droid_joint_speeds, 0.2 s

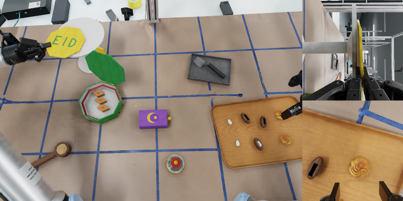R joints 54 -84 126 -133 -89 -58, 431 -523 64, 0 0 -100, 38 -92 0, 60. L joints -54 -144 -57 -159 21 90, 719 427 182, 27 -96 0, 0 0 100, 4. Camera 180 -19 796, 41 4 -91, -2 -100 -5

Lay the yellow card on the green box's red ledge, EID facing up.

[0.00, 0.00, 0.00, 0.00, 0.00, 0.00, 0.31, 0.01, 0.03, -0.01, 0.03, 0.01, -0.04, 1.00]
